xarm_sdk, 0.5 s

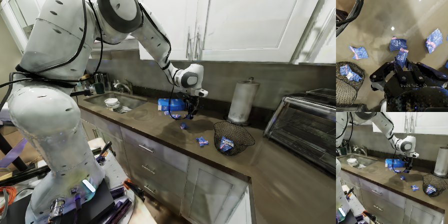R 641 -61 77, -2 -1 -100, 49 87 -2, 29. Camera 50 -420 448, 63 63 -45, 71 -71 1
arm.set_servo_cartesian([640.7, -60.9, 77.1, -179.0, -1.0, 150.8])
arm.set_gripper_position(281)

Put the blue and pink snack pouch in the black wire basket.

arm.set_servo_cartesian([620.5, -187.6, 152.1, -180.6, 1.3, 151.4])
arm.set_gripper_position(0)
